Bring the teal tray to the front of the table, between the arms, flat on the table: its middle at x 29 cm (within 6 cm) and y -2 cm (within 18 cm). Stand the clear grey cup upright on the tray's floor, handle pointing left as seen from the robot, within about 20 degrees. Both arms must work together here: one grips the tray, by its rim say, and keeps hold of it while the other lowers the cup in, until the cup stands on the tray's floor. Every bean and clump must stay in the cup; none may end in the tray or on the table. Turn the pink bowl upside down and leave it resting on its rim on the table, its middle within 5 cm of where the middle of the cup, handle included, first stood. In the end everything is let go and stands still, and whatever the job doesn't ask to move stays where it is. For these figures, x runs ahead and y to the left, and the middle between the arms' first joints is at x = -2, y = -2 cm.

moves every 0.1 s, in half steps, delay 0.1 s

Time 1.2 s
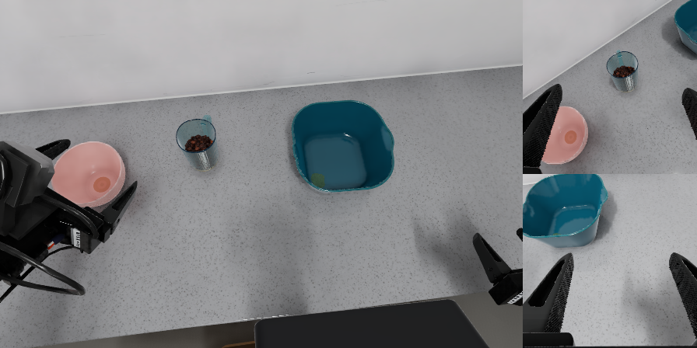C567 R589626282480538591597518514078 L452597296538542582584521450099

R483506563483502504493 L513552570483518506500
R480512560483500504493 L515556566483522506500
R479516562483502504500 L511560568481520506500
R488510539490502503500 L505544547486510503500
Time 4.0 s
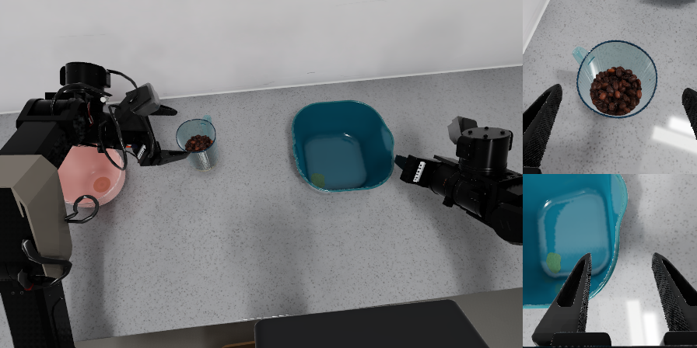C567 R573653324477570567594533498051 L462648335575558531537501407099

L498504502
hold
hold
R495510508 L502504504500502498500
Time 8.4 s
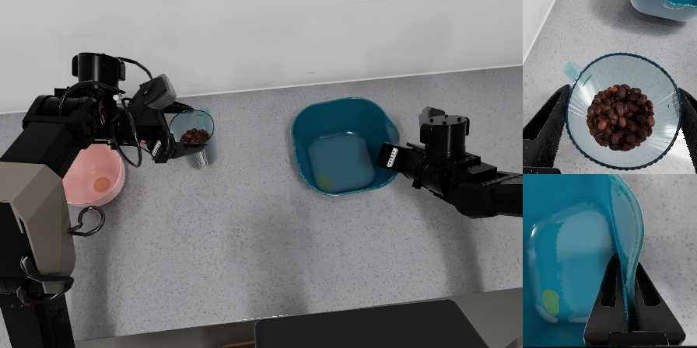C567 R567661335479571567595532496008 L471639332577556530537500407084

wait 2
R492500497500496500494 L502496498500494500490
R486500495498490500494 L503492494500490500490
R471500491498480500494 L508478485500482500490
R459500488500474500494 L512466481500474500490
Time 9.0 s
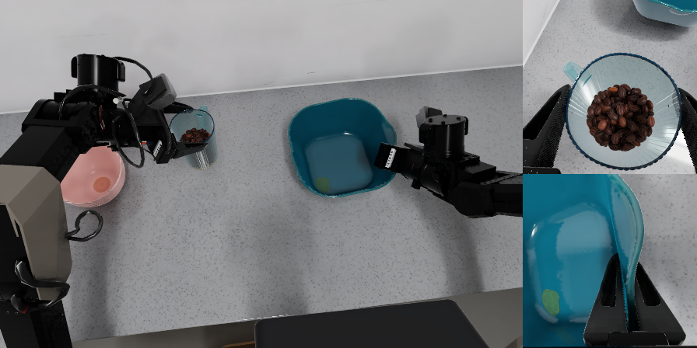C567 R565661335476571566594533499008 L471638332576555533540500408084

R443502484500466502494 L517450474504468500490
R438506481498462502494 L519440470506466501490
R436510481496462500494 L522434466506464501490
R436512479496460500494 L522436466506464501490
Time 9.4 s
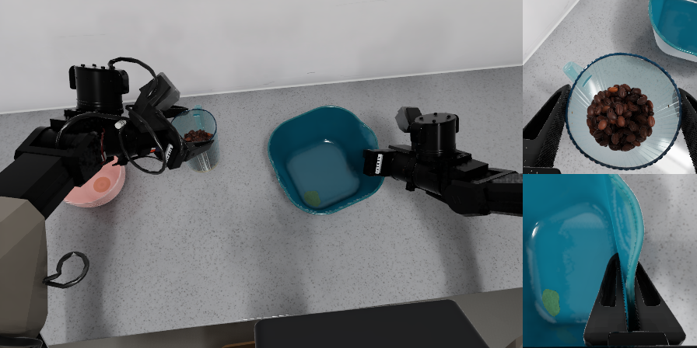C567 R553660332459570558591534524008 L473632329564557551564498423084

R434512479496460500494 L526446463506464501490
R436512479496462500494 L528458459504464500490
R434512481498460500494 L533476453504466498490
R434514481498460500494 L533486453504466498490
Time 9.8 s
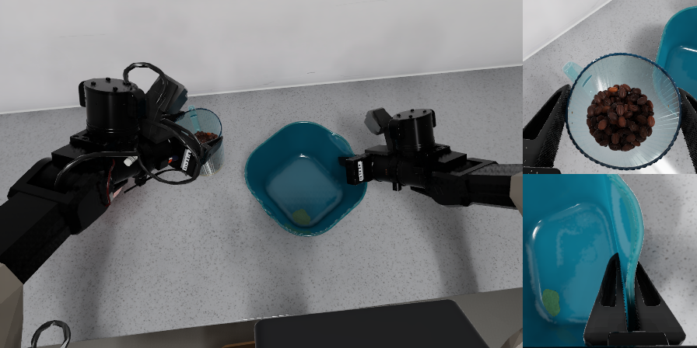C567 R541661328445570546582535545007 L476624325548557566581499442084

R436514479496460500494 L535496449502466500490
R436512479496460500494 L537498450502466500490
R438512481496462500494 L539500450502468498490
R440512482496464500494 L539502450502468498490
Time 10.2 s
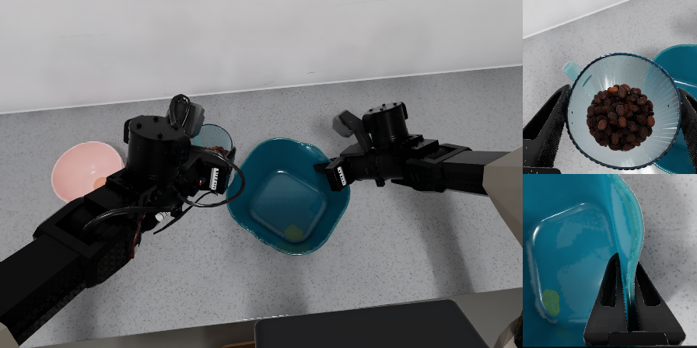C567 R527662323433570525564536568007 L480624316524557579596500471084

R446514482496468500494 L539504452502466500490
R450512483496468500494 L539508452500466502490
R454512483496470500494 L541510452500468502490
R457512485498474500494 L543512454500468502490
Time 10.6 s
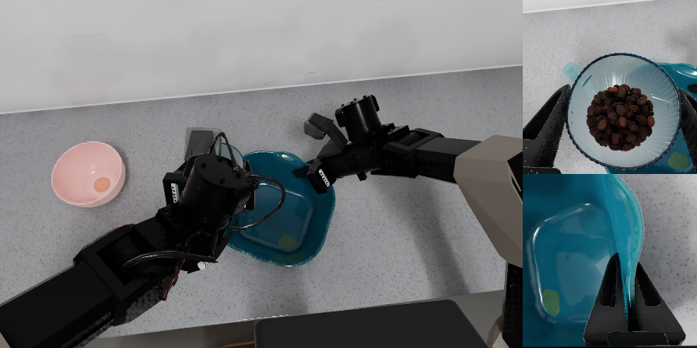C567 R517663321429570510548537580007 L484624308504556583600500495084

R461512486498476500494 L543516456498466502490
R463512486496478500494 L543516458498466504490
R467512489496480500494 L540520460499468506490
R469510489496480500494 L540524460497468508490
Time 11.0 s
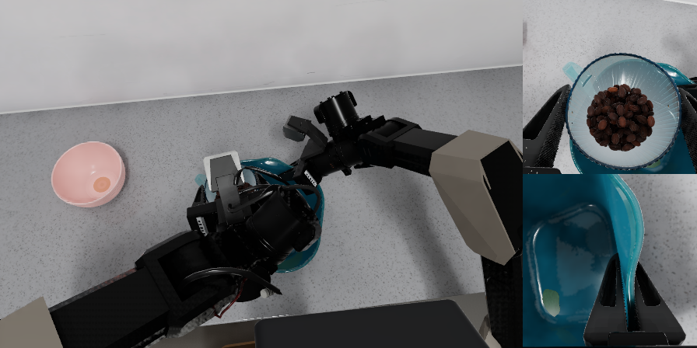C567 R509664318428569498533537587007 L488624300482556581597498524084

R473510487496482500494 L535538470497472508490
R475510489498484500494 L532550479497476510490
R481514490498488498494 L521562488497480510490
R485516490496490498494 L514568497499486510490
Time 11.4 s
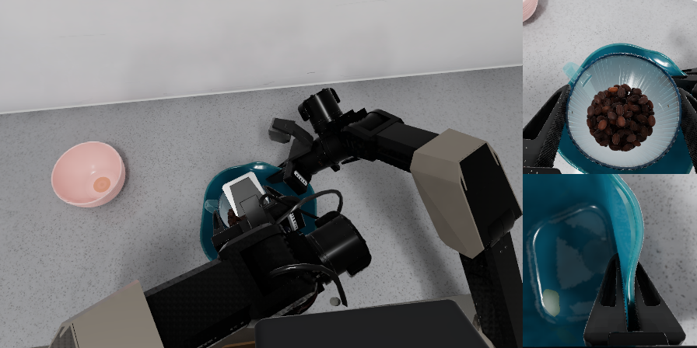C567 R503664317428568489522538590007 L493629293463557573588497548084

R493520491496492498494 L508566501499488508490
R497522494 L500560500499488508490
R501524494 L498554502499488508490
R503524494 L498550502499490508490
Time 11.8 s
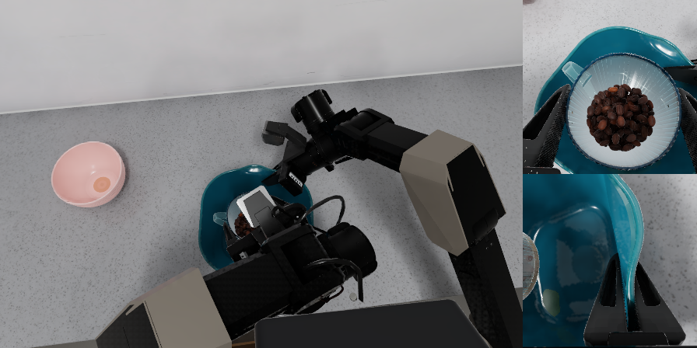C567 R501666316429569486518538591007 L495639292455557569583498556084

R503522494 L498546502499492506490
R503520494 L498544502499492506490
R503516494 L496540502499494506490
R504514496 L496538502499496506490
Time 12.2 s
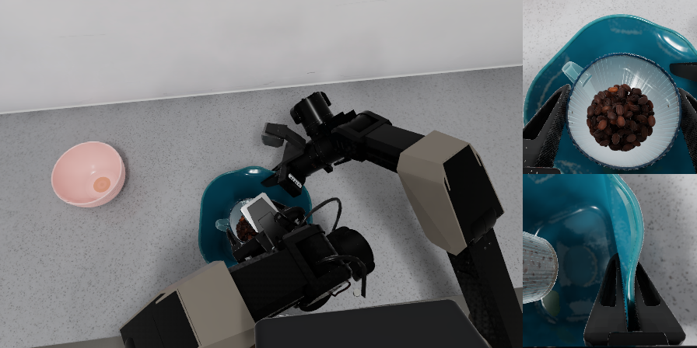C567 R501667316428568485518538591007 L495646292451557566580499560084

R504512496 L496536502
R504514496 L496532502
R504514496 L496530502
R504510496 L496526500
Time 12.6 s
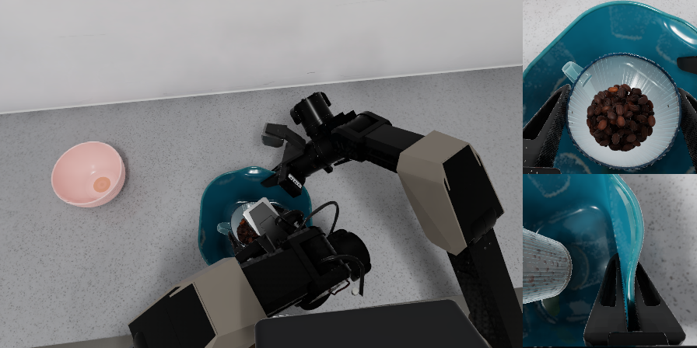C567 R501668316428568485518538591007 L495651292450557565579499561084

R504508498 L496518500
R502508498 L496518500
R502506498 L496520502
R502506498 L494516501
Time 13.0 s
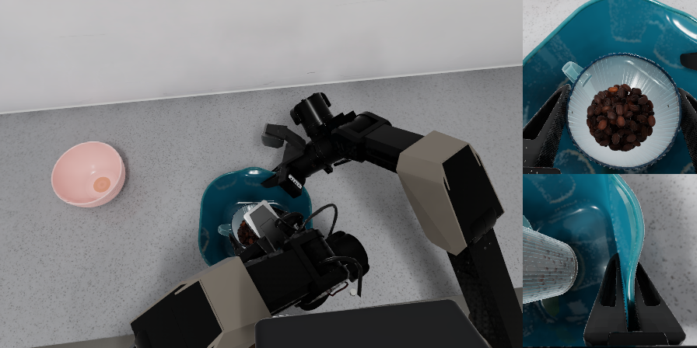C567 R501668316428568485517538591007 L495654292450557565579499562084

R500506498 L494516501
R500504498 L494520501
R500504498 L494518501
L494516499
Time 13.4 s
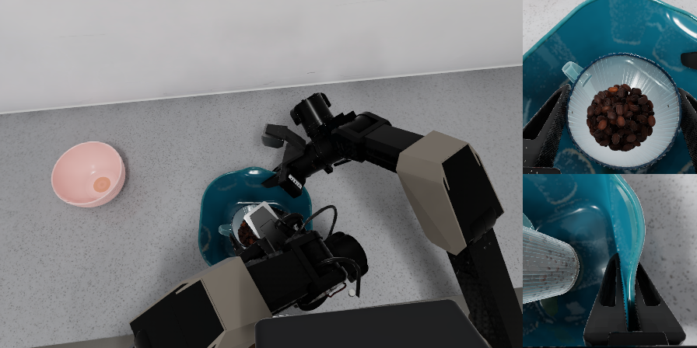C567 R501668316429569485518538591008 L495655292450556566579498561084

L494514499
L494514499
L494514499
L494514499
L494512499
L494512499
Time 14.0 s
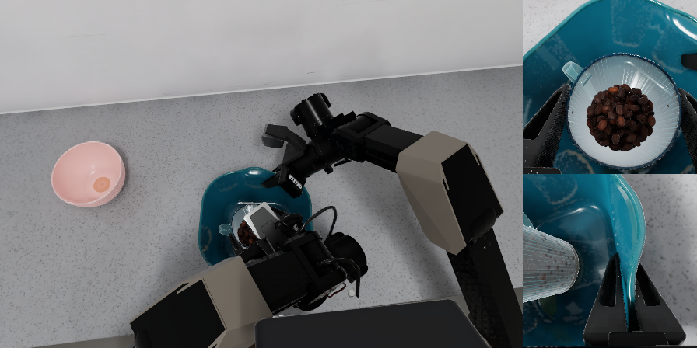C567 R501669316429569485518538591008 L495655292450556566579498561084

L496510500
L496508500
L496508500
L496508500
L498508500
L498506500
L498506500498500502515
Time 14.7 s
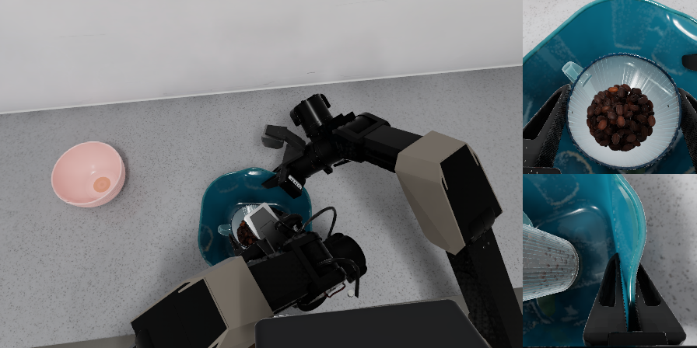C567 R501669316429569485518538591008 L495656292450555566579499561084

L498508500498500502515
L498504500498500502510
R501498506 L502494500
R501498506 L504490500
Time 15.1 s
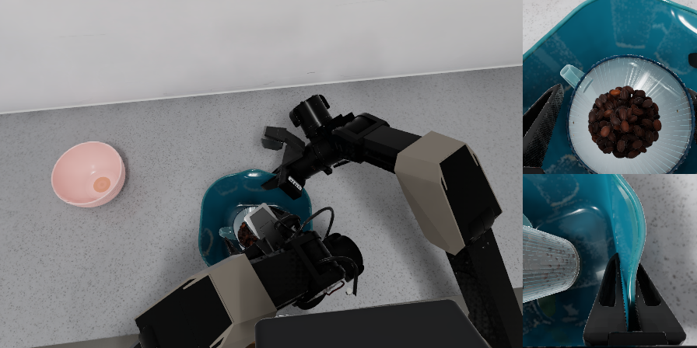C567 R501669315429569484517539591008 L494658292448556565579501562097

R501498506 L504492500
R502498504 L502494500
L502490500
L502486500
L502470498
L500458498
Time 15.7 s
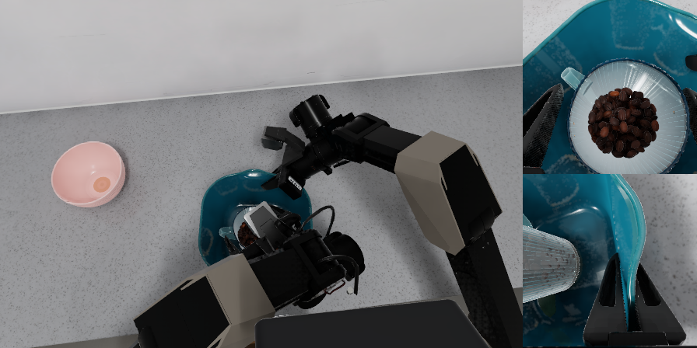C567 R501669315429569484517539591008 L494656292448556565579502562097

L488448499501498490500
L476446499500494484500
R500500500500500500518 L449454503498490478500
R500500500500500500518 L429468509499486472500
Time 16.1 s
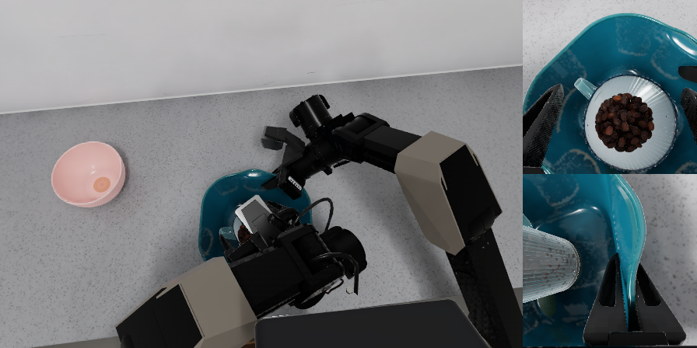C567 R501669315429569484517539591008 L493649292450559564578499562097

R500500500500500500513 L437478507500488480500
R500498500500500500511 L435478509500488478500
R502498500500500500510 L431488509499486472500
R502498502500500500505 L431488507499486476500
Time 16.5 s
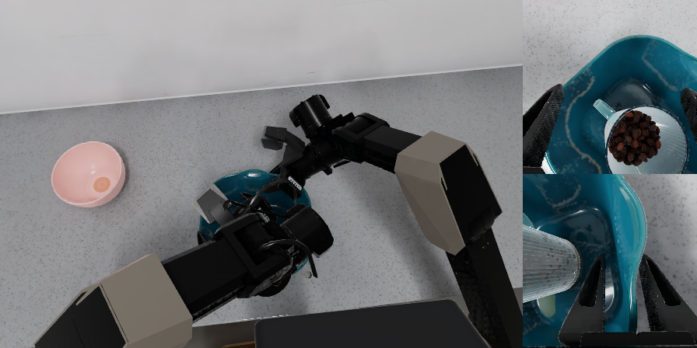C567 R501669315429569484517539591031 L481646293457569559572487568097

R506490505 L427484508501486474500
R512482505 L425490510499484470500
R512484505 L433492507498486478500
R519466510 L431490509501484476500
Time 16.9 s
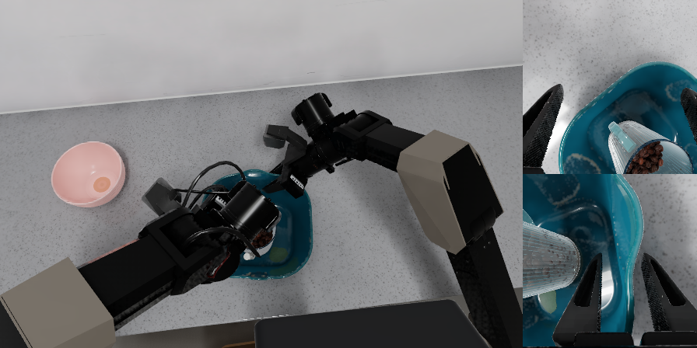C567 R502668316430569484518539590034 L469646295465577553563477574097

R527452513 L427498508497484470500
R521458514 L437496505500486480500
R529454513504504502500 L433494507500482478493
R543452509500506502500 L433502507497484470493
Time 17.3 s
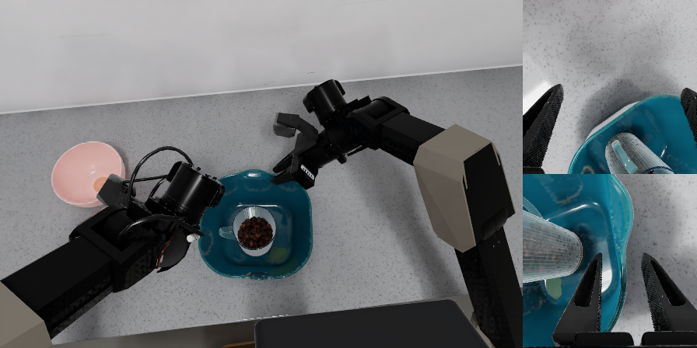C567 R507661318429569485518539590034 L458646296475584549553469579096

R534464506 L441500508498484482500
R544468507502512500515 L441500506500484482494
R556470500500518500515 L445506506497486472494
R547476497498514500509 L443506504498484480500
